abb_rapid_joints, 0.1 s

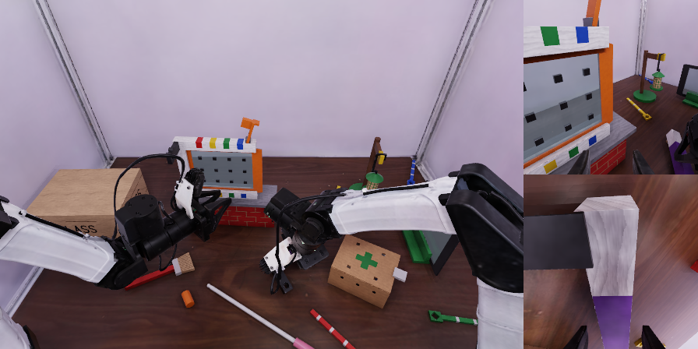R joints 53 111 75 -36 19 -70, 294 -99 49, 43 3 -90, 77 50 39, 43. L joints -45 95 33 61 -1 0, 323 85 194, 72 -69 -2, -69 -72 0, 34. Camera -158 -20 663, 77 2 -64, 2 -100 -1
T_ROB_R: MoveAbsJ [53.3,111.3,74.7,-36.2,18.7,-70.1], vmax, fine, tool0;
T_ROB_R: g_MoveTo 43.1;
T_ROB_L: MoveAbsJ [-44.6,94.6,32.6,60.8,-0.6,0.1], vmax, fine, tool0;
T_ROB_L: g_MoveTo 33.7;

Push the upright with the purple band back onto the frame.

T_ROB_R: MoveAbsJ [52.7,113.5,74.3,-32.3,18.1,-72.2], vmax, fine, tool0;
T_ROB_R: g_MoveTo 43.4;
T_ROB_L: g_MoveTo 33.5;
